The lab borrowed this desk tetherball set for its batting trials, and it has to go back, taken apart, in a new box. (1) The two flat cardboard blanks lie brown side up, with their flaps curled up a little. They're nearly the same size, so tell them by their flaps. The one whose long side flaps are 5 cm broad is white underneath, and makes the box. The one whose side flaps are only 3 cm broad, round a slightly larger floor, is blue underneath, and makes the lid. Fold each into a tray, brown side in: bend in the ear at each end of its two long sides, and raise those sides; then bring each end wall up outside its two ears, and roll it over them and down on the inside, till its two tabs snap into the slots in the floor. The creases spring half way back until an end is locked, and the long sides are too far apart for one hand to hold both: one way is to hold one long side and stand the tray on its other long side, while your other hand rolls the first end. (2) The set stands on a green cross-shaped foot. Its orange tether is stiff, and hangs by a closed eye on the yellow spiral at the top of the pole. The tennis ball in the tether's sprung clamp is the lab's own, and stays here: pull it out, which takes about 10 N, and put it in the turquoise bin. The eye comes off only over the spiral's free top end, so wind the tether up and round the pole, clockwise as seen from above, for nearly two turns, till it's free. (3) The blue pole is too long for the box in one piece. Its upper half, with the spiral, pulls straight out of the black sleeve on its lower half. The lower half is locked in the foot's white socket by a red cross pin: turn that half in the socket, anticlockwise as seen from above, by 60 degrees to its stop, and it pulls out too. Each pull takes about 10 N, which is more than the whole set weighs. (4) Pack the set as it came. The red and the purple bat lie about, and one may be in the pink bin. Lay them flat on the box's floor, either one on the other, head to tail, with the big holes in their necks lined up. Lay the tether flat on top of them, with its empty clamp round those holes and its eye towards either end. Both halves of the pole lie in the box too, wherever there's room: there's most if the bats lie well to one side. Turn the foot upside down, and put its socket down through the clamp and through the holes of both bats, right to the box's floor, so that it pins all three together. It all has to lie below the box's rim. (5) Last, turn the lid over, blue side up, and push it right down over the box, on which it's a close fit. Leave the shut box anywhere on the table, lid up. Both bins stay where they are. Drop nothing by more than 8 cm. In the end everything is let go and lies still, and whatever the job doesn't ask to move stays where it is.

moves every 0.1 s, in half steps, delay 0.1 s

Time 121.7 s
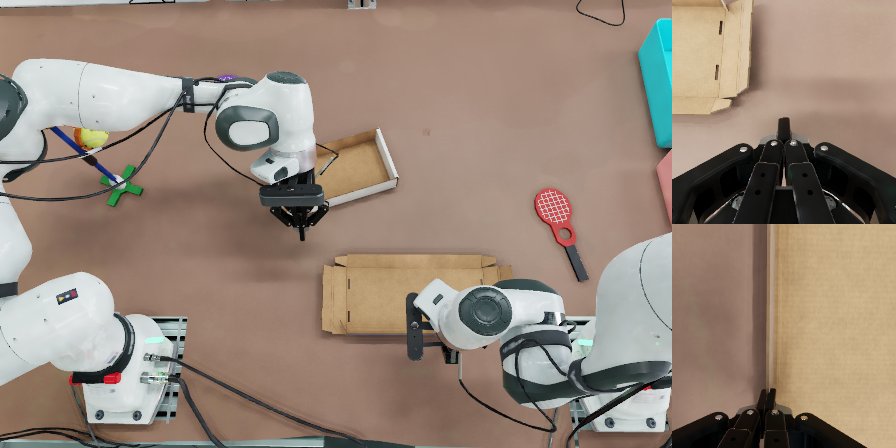C570 R546752276500600500501500600004e610591273 L469740326500582442400500500000e355651346

L496504502
L500504500
L504504498
L506502498
L506502498
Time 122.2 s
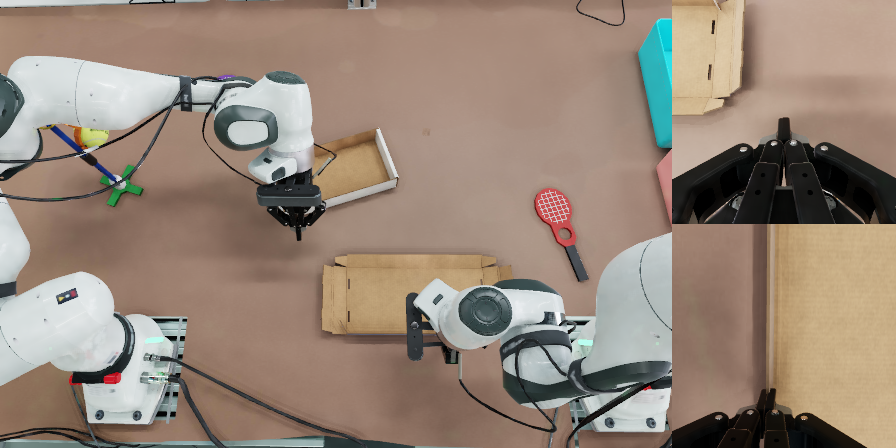C570 R546752276500600500501500600004e610591273 L468740327499582443400499501000e355649346

L508500498
L508500498
L508500498
L508500498
L508500498
L508500498
L508500498
L506500500
L506500500
L504500502
L504500502
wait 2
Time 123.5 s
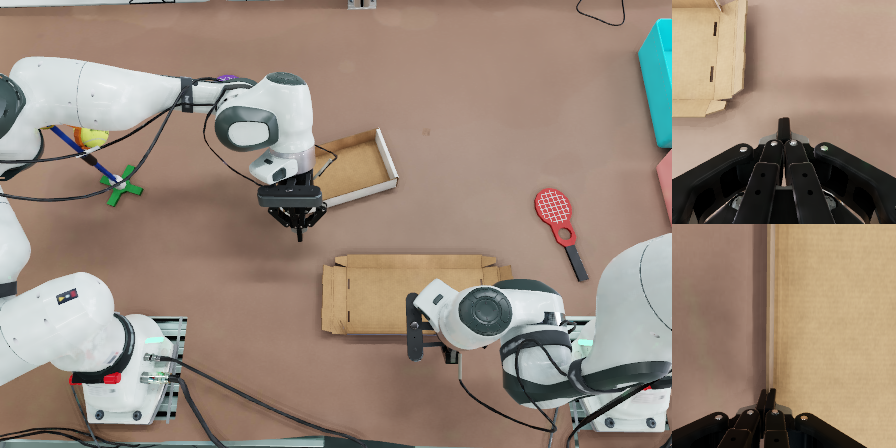C570 R546752276500600500501500600004e610591273 L468740326499582442400500501000e355650346

L500500504
hold
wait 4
Le508470494
Le518444488
Le530418480
